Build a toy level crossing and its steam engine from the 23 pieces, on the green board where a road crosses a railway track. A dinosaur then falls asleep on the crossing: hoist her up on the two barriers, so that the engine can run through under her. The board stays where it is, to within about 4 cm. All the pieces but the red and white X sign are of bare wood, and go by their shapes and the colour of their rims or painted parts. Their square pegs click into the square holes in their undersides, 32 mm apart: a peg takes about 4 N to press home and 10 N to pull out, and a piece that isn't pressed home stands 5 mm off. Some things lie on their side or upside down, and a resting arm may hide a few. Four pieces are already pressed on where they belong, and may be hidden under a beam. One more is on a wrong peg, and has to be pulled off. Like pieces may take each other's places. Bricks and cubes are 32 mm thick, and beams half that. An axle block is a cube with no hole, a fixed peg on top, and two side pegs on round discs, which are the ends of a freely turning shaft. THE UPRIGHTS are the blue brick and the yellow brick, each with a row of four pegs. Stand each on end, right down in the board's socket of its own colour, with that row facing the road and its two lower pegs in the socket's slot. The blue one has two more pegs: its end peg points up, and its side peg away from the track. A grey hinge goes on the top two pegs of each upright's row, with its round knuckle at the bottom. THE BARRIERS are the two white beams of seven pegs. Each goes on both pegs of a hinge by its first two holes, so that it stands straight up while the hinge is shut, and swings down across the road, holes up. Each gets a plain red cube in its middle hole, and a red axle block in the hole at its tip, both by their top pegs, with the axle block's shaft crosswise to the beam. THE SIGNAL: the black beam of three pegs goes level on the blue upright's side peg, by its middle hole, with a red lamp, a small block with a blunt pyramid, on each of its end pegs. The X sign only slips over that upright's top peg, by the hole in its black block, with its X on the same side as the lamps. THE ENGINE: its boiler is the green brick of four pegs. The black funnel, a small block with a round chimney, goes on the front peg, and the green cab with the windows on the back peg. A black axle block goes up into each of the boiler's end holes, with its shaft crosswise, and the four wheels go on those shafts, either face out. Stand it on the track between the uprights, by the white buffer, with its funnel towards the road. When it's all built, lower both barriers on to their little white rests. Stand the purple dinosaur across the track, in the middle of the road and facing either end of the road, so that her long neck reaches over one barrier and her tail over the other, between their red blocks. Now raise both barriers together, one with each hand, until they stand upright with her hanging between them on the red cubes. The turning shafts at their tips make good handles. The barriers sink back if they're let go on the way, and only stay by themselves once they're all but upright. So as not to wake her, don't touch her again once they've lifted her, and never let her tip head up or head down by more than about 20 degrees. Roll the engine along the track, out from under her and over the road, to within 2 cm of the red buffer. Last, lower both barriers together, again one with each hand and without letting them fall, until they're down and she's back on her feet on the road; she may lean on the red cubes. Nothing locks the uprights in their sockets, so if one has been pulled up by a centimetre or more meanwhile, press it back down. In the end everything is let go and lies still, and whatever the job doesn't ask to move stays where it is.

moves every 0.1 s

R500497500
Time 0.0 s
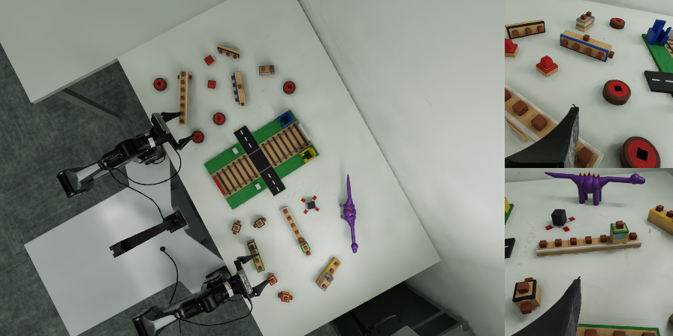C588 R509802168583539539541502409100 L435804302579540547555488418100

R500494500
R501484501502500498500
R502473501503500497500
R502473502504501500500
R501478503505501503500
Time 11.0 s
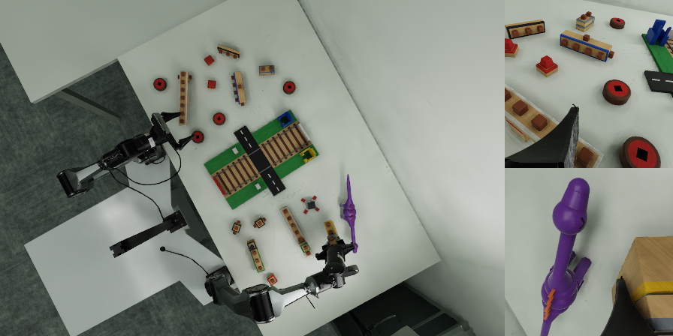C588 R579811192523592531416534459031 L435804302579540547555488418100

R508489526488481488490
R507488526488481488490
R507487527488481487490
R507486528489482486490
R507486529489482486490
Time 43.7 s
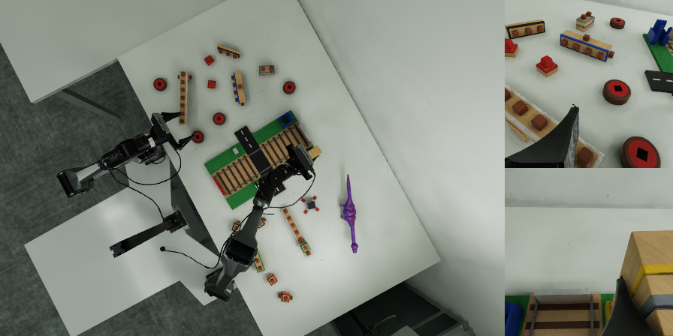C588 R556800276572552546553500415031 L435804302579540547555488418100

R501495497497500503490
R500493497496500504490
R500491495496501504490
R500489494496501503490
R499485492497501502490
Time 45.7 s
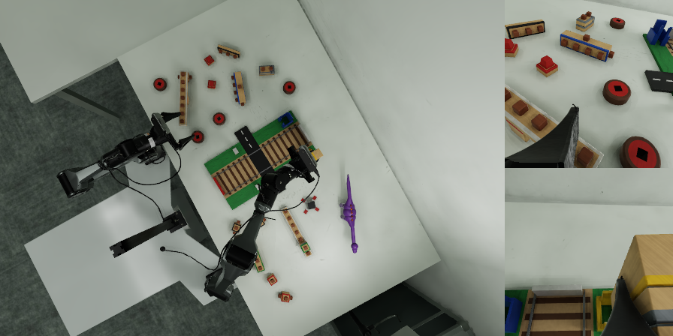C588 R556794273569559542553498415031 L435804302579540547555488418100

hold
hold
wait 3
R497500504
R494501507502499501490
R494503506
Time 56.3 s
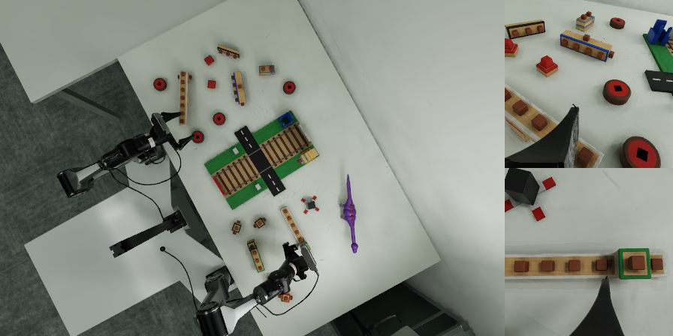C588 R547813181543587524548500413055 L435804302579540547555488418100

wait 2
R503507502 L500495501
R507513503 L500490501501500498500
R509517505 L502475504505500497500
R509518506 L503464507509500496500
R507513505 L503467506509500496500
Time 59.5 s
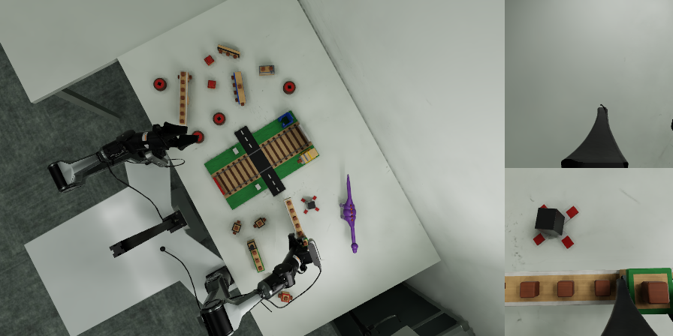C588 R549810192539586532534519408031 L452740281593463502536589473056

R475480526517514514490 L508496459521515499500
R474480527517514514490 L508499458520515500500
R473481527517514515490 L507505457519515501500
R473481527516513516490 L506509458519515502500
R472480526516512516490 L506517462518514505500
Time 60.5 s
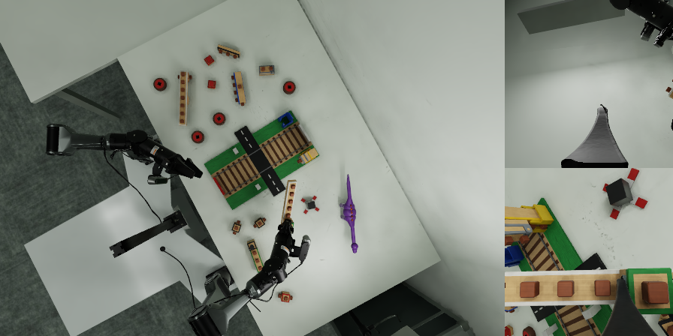C588 R532797210524582552491556417031 L455750251586482452523597504056

R475484518510507513490 L503523484507506510500
R472482520512507515490 L502522486506505510500
R466479522513508519490 L503516492504503508500
R464477523513508520490 L503509497502500505500
R462476522513508521490 L503503501
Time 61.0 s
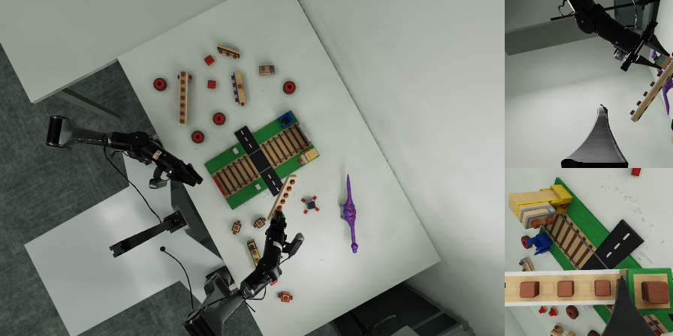C588 R521790218514577562469563429031 L455757246583493445515598511056

R462475521512508522490 L504502502
R460475520512507523490 L504500502
R459474519511506523490 L503499502
R458474517510505523490 L503500502
R458473516510504524490 L502500501
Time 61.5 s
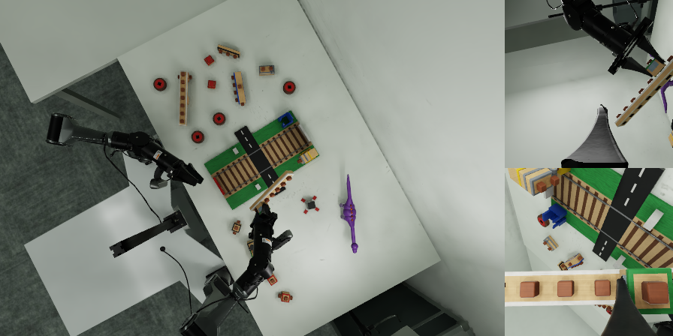C588 R507781225501570572444560442031 L455757247584494446514598510056

R469481510507502517490
R469481509506502517490
R465478510506502519490
R471481508505501516490
R468479507505501517490
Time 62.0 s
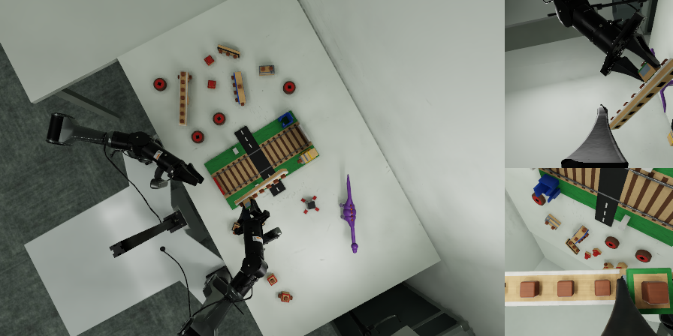C588 R496775230490563577430550450031 L455757247584494447513599510056

R464478507505500519490
R469481505504500516490
R466479504504500517490
R463477504504499519490
R468479503503499516490
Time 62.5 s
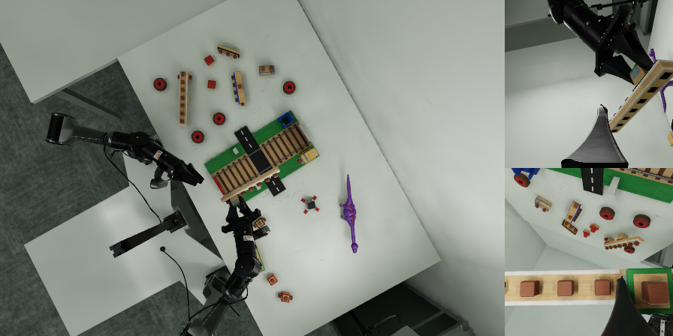C588 R485768232479556580419536454031 L455757247584494446513599510056

R469479502503499516490
R470481501502499514490
R471482501502499514490
R475483501502498513490
R482487500501498509490
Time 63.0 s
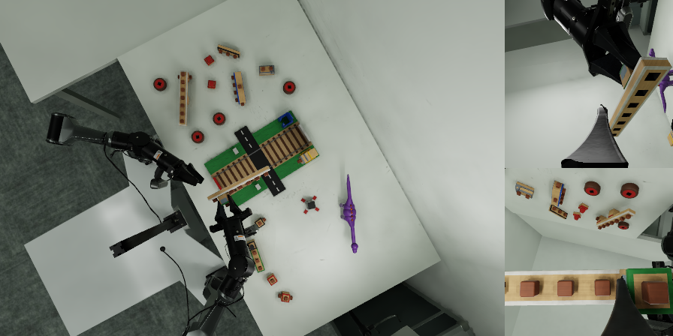C588 R476762234471551581414523455031 L455757247584494446513599510056

R484489500501498507490
R484490499501498506490
R485490499501498505490
R487490500501499505490
R488490500501499504490
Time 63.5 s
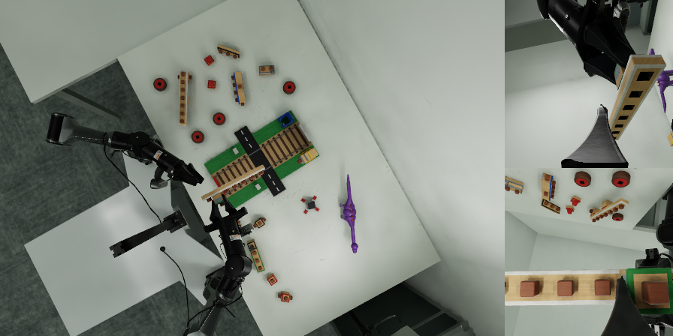C588 R472760234467549581413518454031 L455757247584494446513599510056

R488490500502499504490
R490491500502500503490
R493493500
R496494500
R498495499
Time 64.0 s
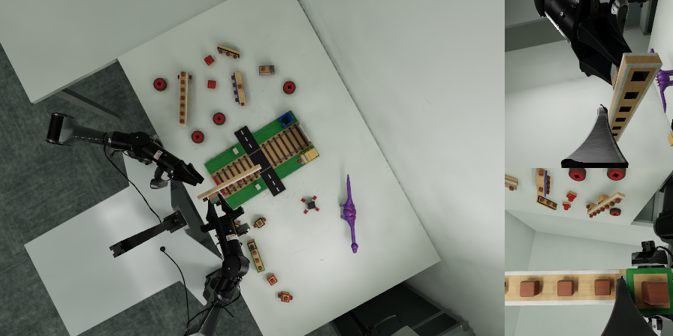C588 R469759234466548581413516454031 L455757247584494446513599510056

R498496499
R498496499
R498496499
R498496499
R498497500
R499498500
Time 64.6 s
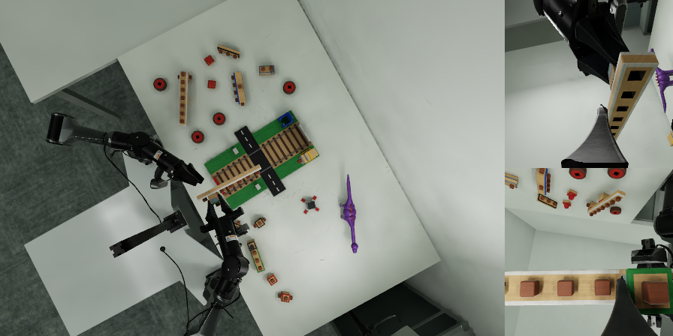C588 R469758234466547582413517454031 L455757247584494446513599510056

hold
hold
hold
hold
L505500498
L509499495
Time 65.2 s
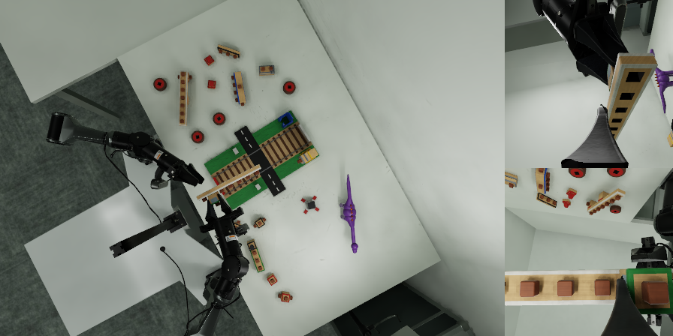C588 R469758234466547582413516454031 L456757246584494446513599510056

L514498492500500499500
L516496491499500498500
L512497493
L511496494
L509495493
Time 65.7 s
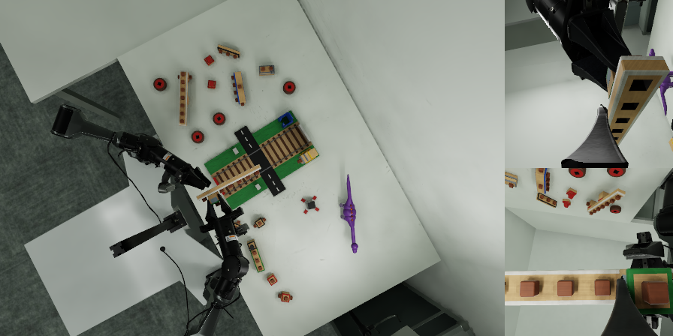C588 R469757234466546582413516454031 L462758243585495447512599510056

L508494493499502498500
L506493493499502497500
L505493493498502497500
L505494494499501497500
L505494494499501497500
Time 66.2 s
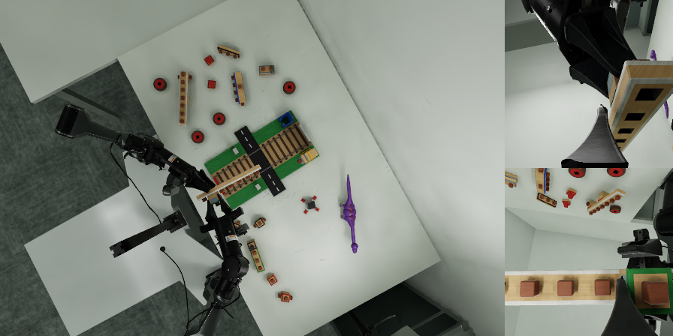C588 R469758234466547582413516454031 L465758241584495446512599510056

L506493494499501497500
L503493495499501497500
L501493497498501497500
L499494498498501498500
L498494498498501498500
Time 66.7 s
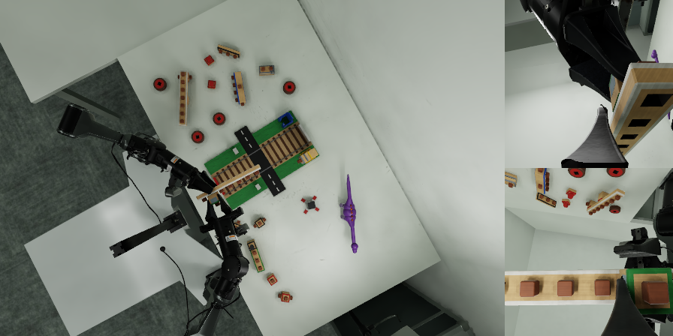C588 R469758234466547582413516454031 L467757240584495446513599510056

L498494498499501498460
L498495498499501498460
L499495499499501498460
L499499500500501499470
L499499500499501499470
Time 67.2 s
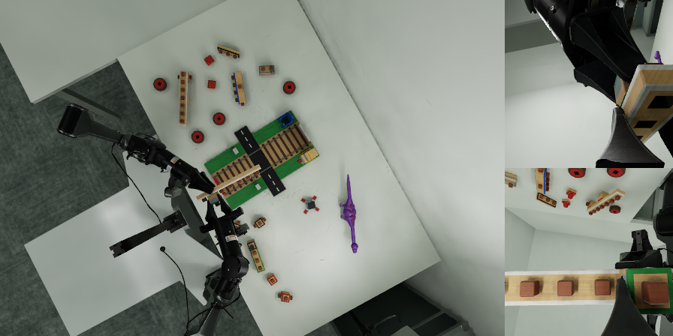C588 R469757234466547582413516454031 L467756240584494446514599510031

L498499499499501499470
L498499499
hold
hold
hold
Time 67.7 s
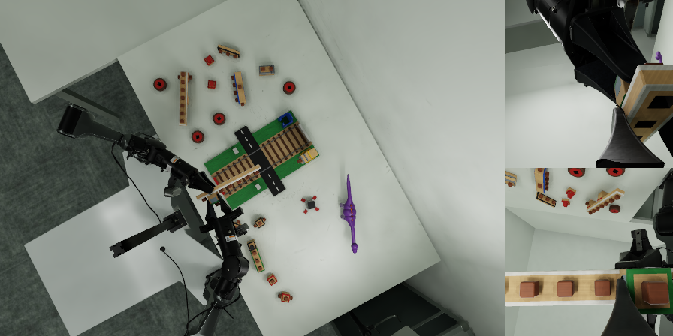C588 R468757234466546582413516454031 L467756240584493446514599509031

hold
R503503497499500499490 L500500503500499500490
R506504495 L500500506499498501490
R506505494499500498490 L501500506
R507504494 L501502508
R508505494500502498490 L502503511499497502490
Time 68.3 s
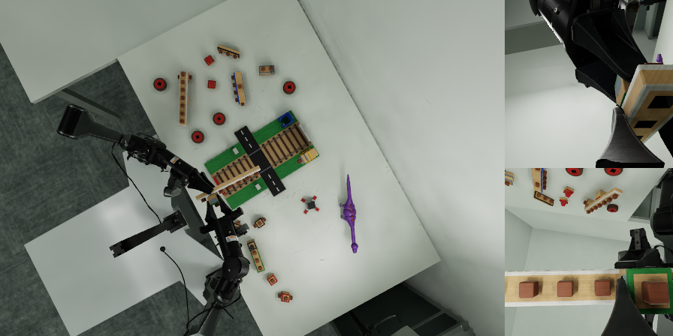C588 R468757234464546581413516453031 L466756240583492444514599508031

R509505495501502498490 L503503511499496502490
R509505495502502499490 L503503510500496502490
R508505495502502499490 L503502510500496501490
R508504495502502499490 L503502510499496501490
R507503495 L502501510499496501490
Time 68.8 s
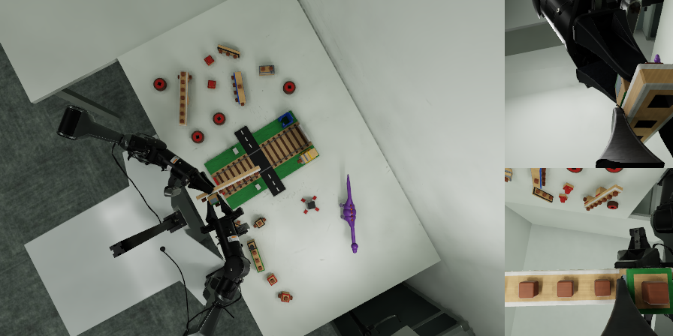C588 R468758234463543582414517452031 L466757240583493444514599509031

R507502495499503498490 L502500510499496501490
R507501495497503497490 L502499510498496501490
R506501494496503497490 L502500510498496501490
R506501495495503497490 L502500510499495501490
R507502495495503496490 L503501510499495501490
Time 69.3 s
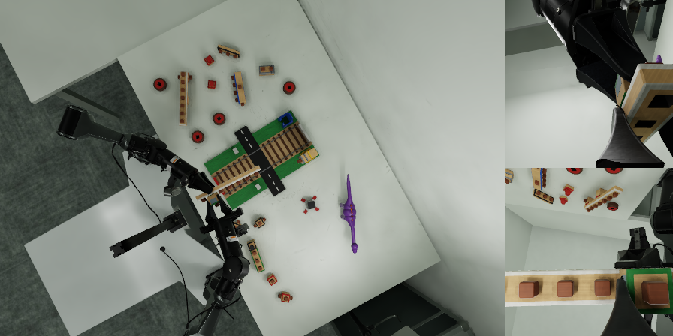C588 R468757234464545582413516453031 L466756240582492444515599508031

R507503495494503496490 L503502511500495502490
R507504495494502495490 L503503511500496502490
R509505495495503495490 L503504511500495503490
R511505496496503496490 L503504511501495502490
R510505496498503497490 L503504511501495502490
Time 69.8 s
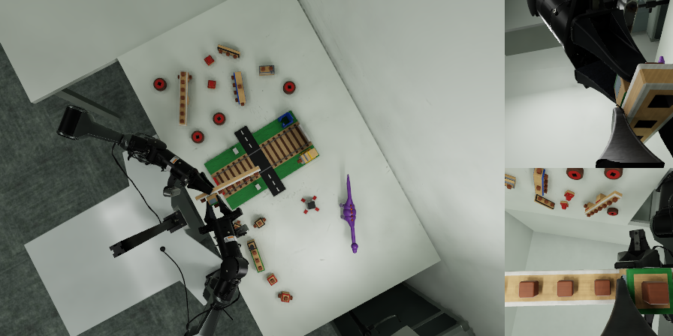C588 R468757233466549580413517453031 L466755239582491444515599507031

R510506496500502498490 L504505511501495503490
R510506496501502499490 L504505511501495503490
R510507496502502499490 L504505511501495503490
R510507496 L503504511501495503490
R510506496499503498490 L503504511501495503490
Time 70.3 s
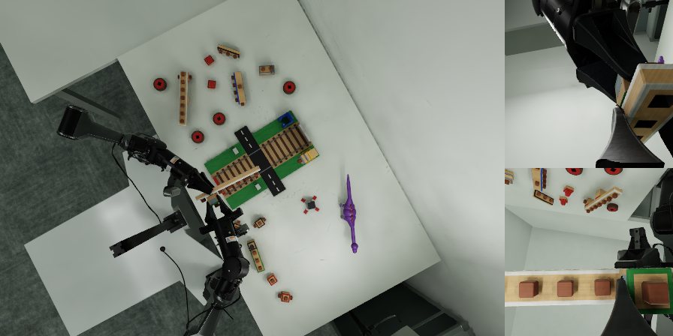C588 R468757233464546581413516453031 L466756239582491444515599507031

R510506496499503497490 L503504511501495502490
R510506496499503497490 L503504511501495502490
R510505496499503497490 L503504511501495502490
R510505496499503497490 L503504511501495502490
R510506496498503497490 L503504511501495502490
R510506496498503497490 L503504511501495502490
R510505496499503497490 L503504511501495502490
R509505496499503498490 L503504511501495502490
R510505496499503498490 L503504511501495502490
R510505496499503497490 L503504511501495502490
R510506496498503497490 L503504511501495502490
R510506496498502497490 L504504512501494503490
R509506495498501497490 L504505513500494503490
R509506495498499497490 L504505513501494503490
R510507495497498497490 L504505513500494503490
R510507496497499496490 L504505513500494503490
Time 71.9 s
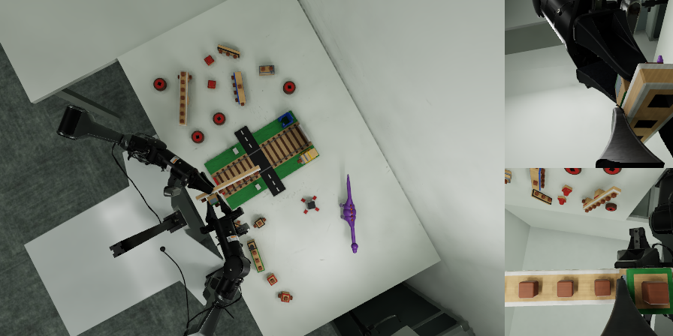C588 R468757234463546581414516451031 L466756240583492444514599507031

R509506495497499496490 L503504512501495503490
R509506495498501496490 L503504512501495502490
R509506494498502496490 L503504512501495502490
R508505494498504496490 L503504511501495502490
R508505495499505497490 L503504511501495502490
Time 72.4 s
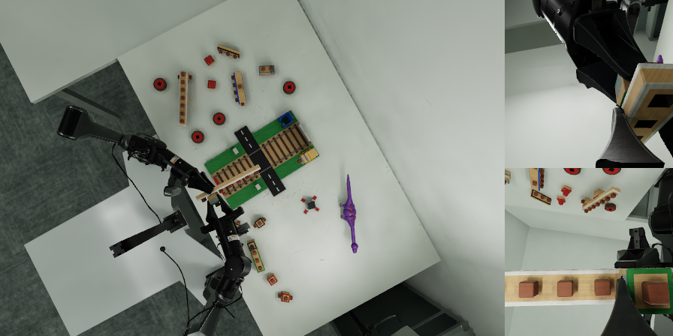C588 R468757234463546581414516451031 L466756240583492444514599506031

R508505494499506497490 L503504511501495502490
R508506494499506497490 L503504511501495502490
R508505494499507497490 L503504512501495502490
R508505495499507497490 L503504512501495503490
R508505495499506497490 L503505512500495503490
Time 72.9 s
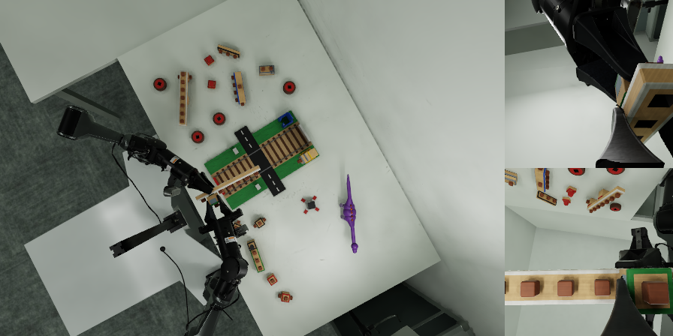C588 R468757233466545583412516455031 L466756240582492444515599507031

R509505495499505497490 L504504512500494503490
R509505496499503497490 L504504513501494502490
R510505496498501497490 L504505513501494502490
R510506496498499497490 L504505513501494503490
R510506496497498497490 L504505513501494503490
